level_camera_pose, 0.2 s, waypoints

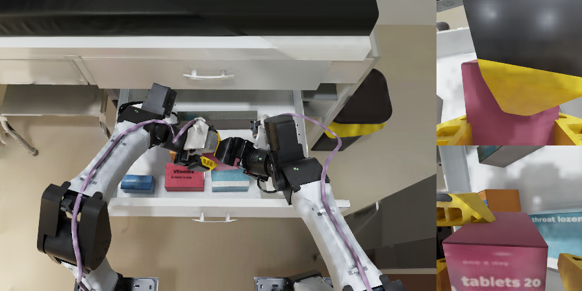R 38 752 262, -62 70 35, 72 69 -12, 74. L -1 756 273, 86 48 -16, -19 2 -98, 47. Camera 920, 1 93 36, 100 -1 0
R510688315438570535572569488074 L500689318586548484481502402047

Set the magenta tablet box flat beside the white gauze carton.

R508688317438569536571569488074 L500689318586548484481502402003
